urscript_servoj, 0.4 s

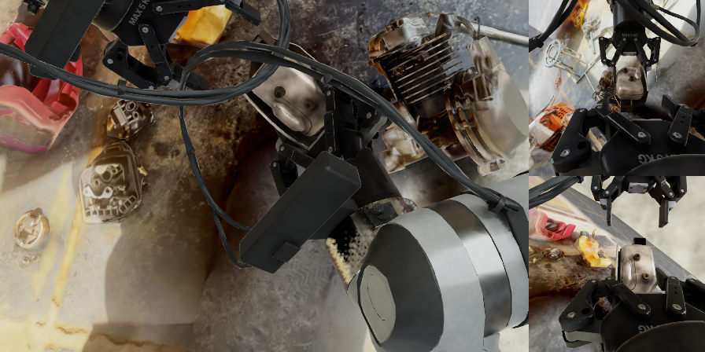R joints 39 7 15 -137 -147 131 -52, 443 180 262, 86 48 -18, 50 -69 52, 66. L joints -14 -5 24 -123 -36 98 -3, 464 235 321, -16 -64 -75, -48 72 -50, 88. Camera 153 19 855, 31 29 -90, 8 -96 -28
servoj([0.6826, 0.1305, 0.2693, -2.3909, -2.5596, 2.2794, -0.9040]) # right
rq_move(63) # right
servoj([-0.2401, -0.0811, 0.4183, -2.1553, -0.6244, 1.7117, -0.0538]) # left
rq_move(0) # left

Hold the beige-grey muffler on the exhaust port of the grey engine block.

servoj([0.6838, 0.1213, 0.2688, -2.3960, -2.5618, 2.2819, -0.9056]) # right
rq_move(177) # right
servoj([-0.2425, -0.0644, 0.4220, -2.1386, -0.6358, 1.6935, -0.0518]) # left
